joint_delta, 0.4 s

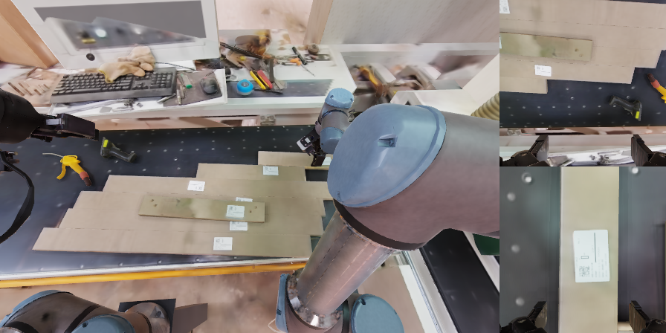R joints 72 -70 113 -133 -91 -101, 551 -317 41, 0 0 -100, -99 10 0, 87. L joints 71 -126 112 -103 -82 -14, 377 328 420, 47 -2 -88, 4 100 0, 88. Camera 74 -8 762, 52 -5 -85, -6 -100 2

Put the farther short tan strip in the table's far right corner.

R501519510472500501501
